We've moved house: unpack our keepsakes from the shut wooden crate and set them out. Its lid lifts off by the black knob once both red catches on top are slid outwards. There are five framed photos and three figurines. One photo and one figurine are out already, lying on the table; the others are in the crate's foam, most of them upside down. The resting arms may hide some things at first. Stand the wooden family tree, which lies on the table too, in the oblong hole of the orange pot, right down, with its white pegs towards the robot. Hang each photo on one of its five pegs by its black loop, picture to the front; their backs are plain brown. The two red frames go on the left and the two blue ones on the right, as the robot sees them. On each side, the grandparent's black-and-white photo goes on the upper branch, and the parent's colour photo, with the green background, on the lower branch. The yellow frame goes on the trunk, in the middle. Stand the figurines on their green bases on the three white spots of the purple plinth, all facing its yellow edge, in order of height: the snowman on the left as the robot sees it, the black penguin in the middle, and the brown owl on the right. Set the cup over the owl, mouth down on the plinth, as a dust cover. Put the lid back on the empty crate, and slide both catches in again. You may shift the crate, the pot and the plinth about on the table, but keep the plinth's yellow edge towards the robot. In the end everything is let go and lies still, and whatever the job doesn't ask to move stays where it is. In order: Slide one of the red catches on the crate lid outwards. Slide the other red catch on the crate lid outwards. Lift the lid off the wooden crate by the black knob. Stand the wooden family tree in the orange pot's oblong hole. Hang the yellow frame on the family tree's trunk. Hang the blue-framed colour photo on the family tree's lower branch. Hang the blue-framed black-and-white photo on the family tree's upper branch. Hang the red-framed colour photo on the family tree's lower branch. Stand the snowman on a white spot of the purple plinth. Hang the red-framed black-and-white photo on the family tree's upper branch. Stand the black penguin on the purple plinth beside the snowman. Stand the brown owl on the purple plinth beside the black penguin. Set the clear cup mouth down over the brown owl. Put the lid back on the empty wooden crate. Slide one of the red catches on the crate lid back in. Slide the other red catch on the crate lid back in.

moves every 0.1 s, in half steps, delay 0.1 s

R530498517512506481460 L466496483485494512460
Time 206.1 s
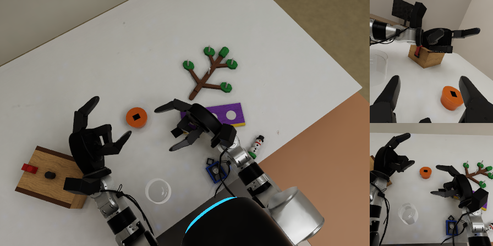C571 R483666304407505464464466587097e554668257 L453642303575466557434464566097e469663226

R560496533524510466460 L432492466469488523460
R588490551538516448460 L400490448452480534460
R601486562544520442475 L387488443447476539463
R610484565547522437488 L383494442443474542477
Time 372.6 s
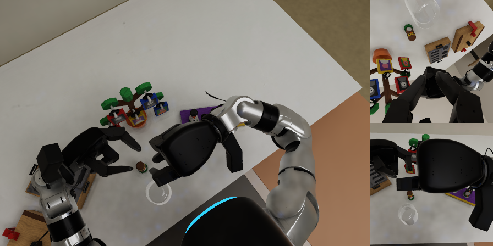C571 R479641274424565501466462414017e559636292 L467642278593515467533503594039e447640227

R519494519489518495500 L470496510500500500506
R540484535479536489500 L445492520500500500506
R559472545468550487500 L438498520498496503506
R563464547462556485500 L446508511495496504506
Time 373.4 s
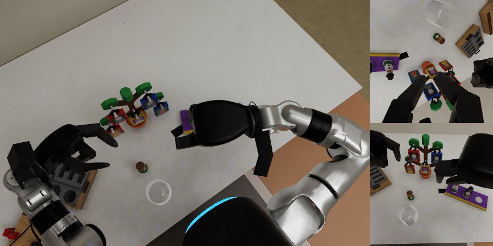C571 R500642291450586510417455468017e582623279 L451642279593527475525504597039e446633229

R560490562459552486500 L458524466507478552506
R566498568460552484500 L468512475510482544505
R574526573452552479500 L481506488507490526505
R580540575446552477500 L493500496504496512506
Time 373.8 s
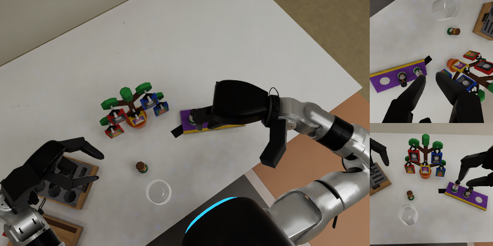C571 R512644301462593499408462509017e587622273 L445647273584552487512507599039e443634219

R582558576442550480500 L498498503503500502506
R587572576438550482500 L499498502502500501505
R585590571440544483500 L497498501502498501505e498492496
R581598566440538486500 L497498501500498500506
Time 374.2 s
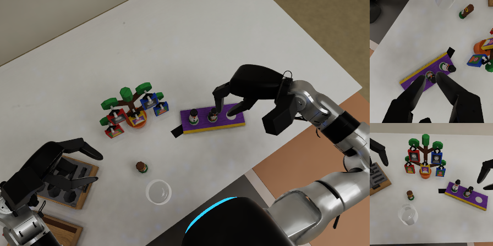C571 R526655315469592476413482545017e586623274 L445646273584553488511505599039e443634218

R564590545454528490500 L500498500500500500506
R552584523464520489500 L502500501500500500505
R535580505480510490500 L500502500500500500505
R520572506494504494500 L500500500500500500506
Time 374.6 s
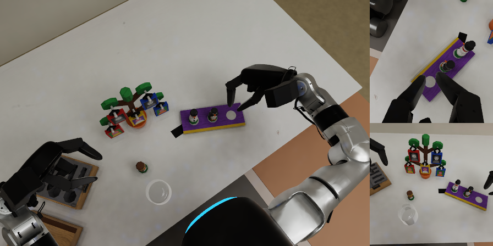C571 R533669321466585460420496559017e582629278 L445646274584553488511505599039e443633217

R512550500 L498502499500500500506
R509522501502500494500 L498502499500500500505
R505504503 L498500499500498500505
R503502502 L500500500500500500506
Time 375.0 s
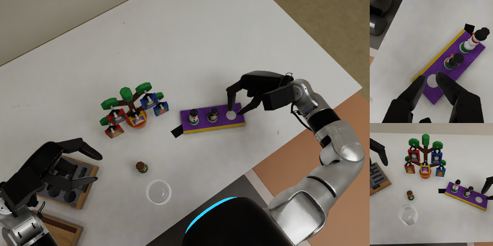C571 R535675321468585459420499560017e581633279 L445646273584553488511505599039e443633217

L500500500500500500506
L500500500498500499505
L500500500500500500505
L500500500500500500506
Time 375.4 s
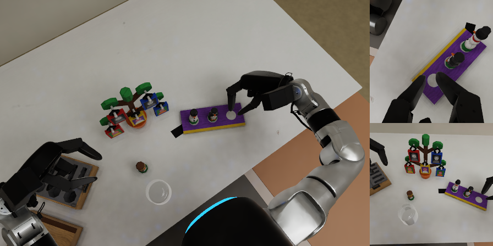C571 R535675321468586459420499560017e581633279 L445646273584553488511505599040e443633217

L500500500500500500506
R521492518511502498500 L500500500500500500505
R538488534519506496500 L500500500500500500505
R547488542522508495500 L500500500500500500506
R535490531515508498500 L500500500500500500506
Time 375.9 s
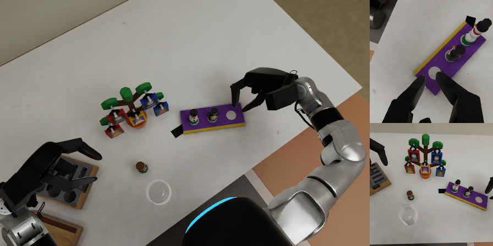C571 R540674325470590467421496561017e581632279 L445646273584553488511505599040e443633217

R529492525513506499500 L500500500500500500505
R524490522511506498500 L500500500500500500505
R522492521511506498500 L500500500500500500506
R519492519508504498500 L500500500500500500506
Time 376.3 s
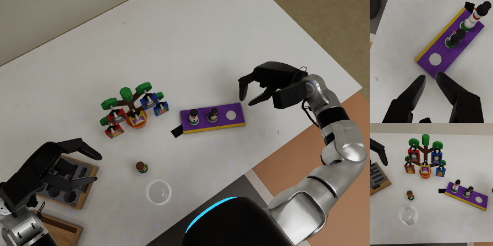C571 R544673329470592474423493563017e581632279 L445646273584553488511505599040e443633217

R516494515507504500500 L500500500500500500505
R515496514506504499500 L500500500500500500505
R514498511506504499500 L500500500500500500506
R513498513506504499500 L500500500500500500506
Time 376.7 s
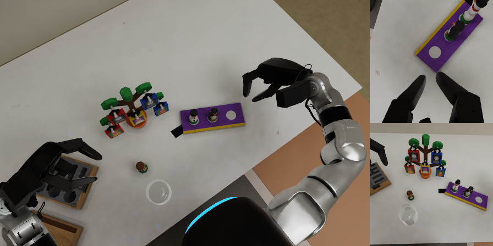C571 R547672331471593479424491564017e581632279 L445646273584553488511505599040e443633217

R512498510 L500500500500500500505
R507498507 L500500500500500500505
L500500500500500500506
L500500500500500500506
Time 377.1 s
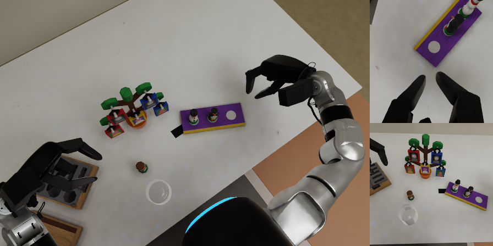C571 R548671333472594481424490565017e581632280 L445646273584553488511505599040e443633217

L500500500500500500505
L500500500500500500505
L500500500500500500506
L500500500500500500506
L500500500500500500505
R497490505515506498500 L482508487503490518505
R495484511532512494500 L462518474507480538506
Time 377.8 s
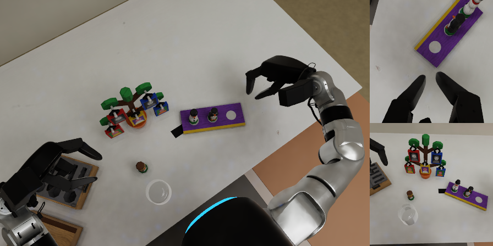C571 R549672333471594483426489566017e582629278 L444647273583555489509506599040e443633214

R488472516550518489500 L445524460511472557506
R477458525561520489500 L439522459517470567505
R471450531566520490500 L434518458518470573505
R469440537570520490500 L434512463520470577506
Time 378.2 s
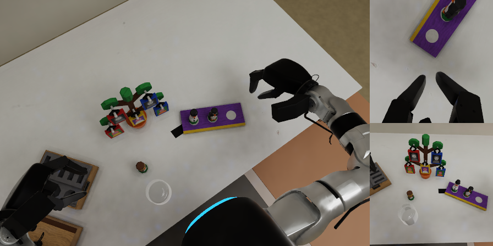C571 R549670334481597513433477570017e587621272 L433656263558581505487503599040e445631199

R477442535563518490500 L432508466522470578506
R487452527556516490500 L430502468523470579505
R498472518534510491500 L424494471524470582505
R503490507516504494500 L416494468523466583506
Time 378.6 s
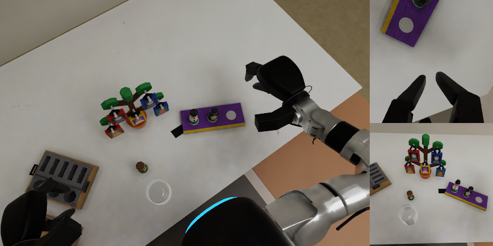C571 R545662339487589544438458566017e588619270 L422662254517597520470486594040e451629185

R505498503505502496500 L423498468517468575506
L436504466511472564505
L459502479505484541505
L482506487500494519506
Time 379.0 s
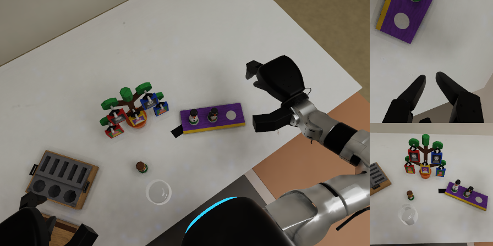C571 R546661339488588545439458567017e589619270 L411663249477593528463465586040e455633180

L495504492496498507506
L497504493498500503505
L497504493496500502505
L497506493496500502505
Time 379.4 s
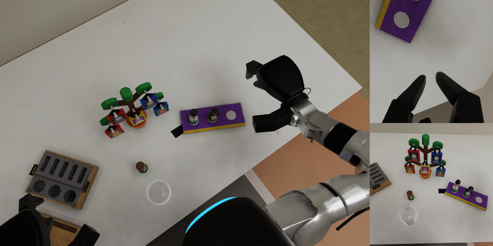C571 R546661339489588546438458566017e589619270 L411663249475593528464464586040e456634180

L497504493497498501505
L498502496499498502506
L498500499500500500506
L500500500500500500505e497490501
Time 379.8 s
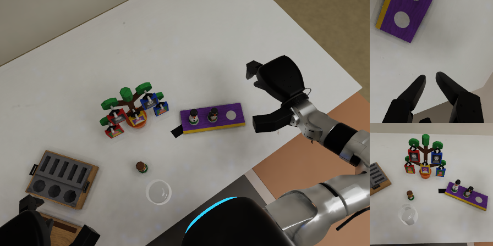C571 R546661339489588546438458566017e589619270 L410664249474593527464465586040e456634180

L500500500500500500505
L502500501500500500505
L502500501501500498505
L502500501501500498506
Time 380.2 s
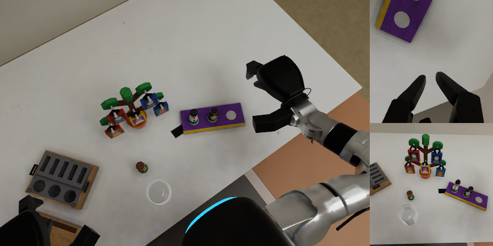C571 R546661339489588546438458566017e589619270 L410664248473593526464465587040e456633180

L502500501500500500506
L500500500500500500505
L500500500500500500505
L500500500500500500505
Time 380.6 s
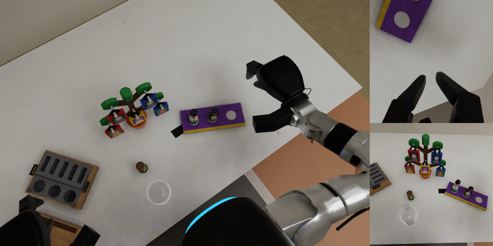C571 R546661339489588546438458566017e589620269 L410664249474593527464465586040e456633180

L500500500500500500505
R475496468490500508529 L500500500500500500506
R451492438480502516529 L500500500500500500506
R420486409469500523522 L500500500500500500505
R404480397464496527515 L500500500500500500505
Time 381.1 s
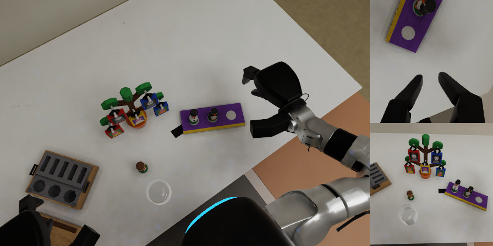C571 R540661330483591537442460571031e590621268 L410664249474593527464465586040e456633180

R397490390457486527511 L500500500500500500505
R394500390452476527509 L500500500500500500505
R390512397454462520508 L500500500500500500505
R388524396452450517507 L500500500500500500505
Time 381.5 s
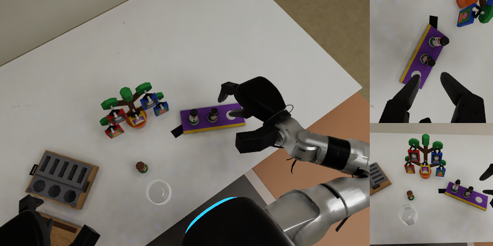C571 R520658313464593511438467572036e587622271 L410664249474593527464465586040e456633180

R388532400457438508506 L500500500500500500505
R391540407459434505506e445560567 L500500500500500500505
R399562412466430490506 L500500500500500500505
R408578418476424478506 L500500500500500500505
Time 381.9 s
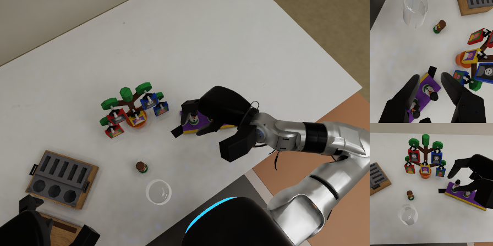C571 R496659297457587476416472547036e576627283 L410664249474593527464465586040e456633180

R409566435497422472506 L500500500500500500505
R407560446509422470506 L500500500500500500505
R406558457520426468506 L500500500500500500505
R407556464526428467506 L500500500500500500505
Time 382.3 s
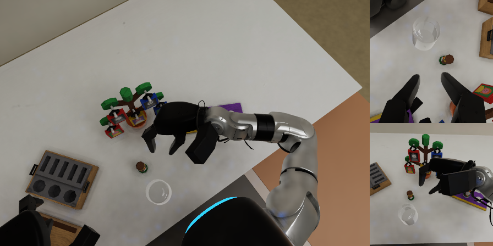C571 R476667286484592463401483501036e554638292 L410664249474593527464465586040e456633180

R428548476523442472506 L500500500500500500505
R448540488519456477506 L500500500500500500505
R474534496513476487505 L500500500500500500505
R489532495507486493505 L500500500500500500505
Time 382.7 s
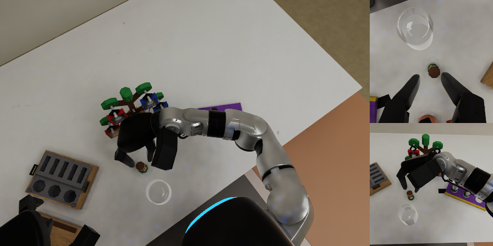C571 R464675282507596473404498471037e534638292 L410664249474593527464465586040e456633180

R498518496504494498506 L500500500500500500505
R496502495502496501506 L500500500500500500505
R496492495501496503505 L500500500500500500505
R496490495501496503505 L500500500500500500505
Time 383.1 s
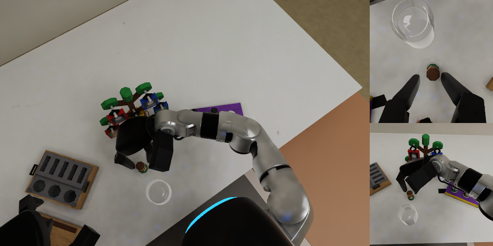C571 R465678282509596474405500470037e531638291 L410664249474593527464465586040e456633180

R496490495501496503506 L500500500500500500505
R496490495502498501506 L500500500500500500505
R496492495502498501505 L500500500500500500505
R498492496502498501505 L500500500500500500505
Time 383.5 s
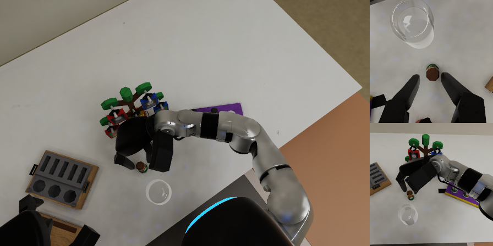C571 R464677281508596474405500469037e531638292 L410664249474593527464465586040e456633180

R498496499499498502506 L500500500500500500505
R498498499499498502506 L500500500500500500505
R500498500500500500505 L500500500500500500505
R500498500500500500505 L500500500500500500505
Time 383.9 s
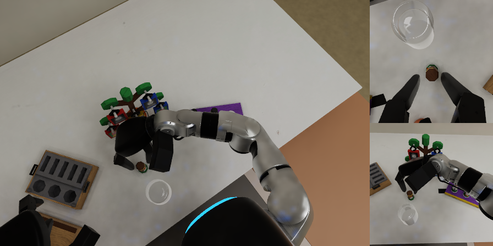C571 R464677281508596474405500468037e531638292 L410664249474593527464465586040e456633180

R498500499500500500506 L500500500500500500505
R500500500500500500506 L500500500500500500505
R500500500500500500505 L500500500500500500505
R501510498500500500505 L500500500500500500505
R500516496500500500506 L500500500500500500505
R500522496500502500505 L500500500500500500505
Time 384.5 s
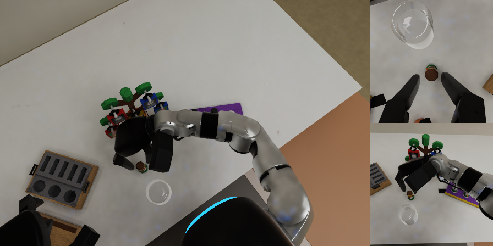C571 R464677281508596474405499468037e531638291 L410664249474593527464465586040e456633180

R503524495501502498505 L500500500500500500505
R502522497501502498506 L500500500500500500505
R503520495501500498505 L500500500500500500505
R502520494500500500505 L500500500500500500505
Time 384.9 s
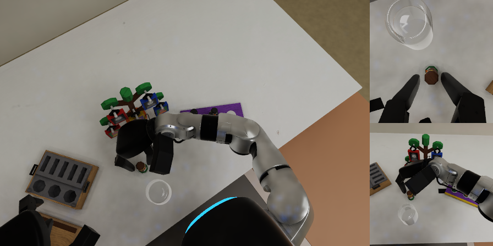C571 R464680280508596474405499469037e531639291 L410664249474593527464465586040e456633180

R502518497500500500506 L500500500500500500505
R501512498500500500505 L500500500500500500505
R503508499501500498505 L500500500500500500505
R503506499501500498506 L500500500500500500505
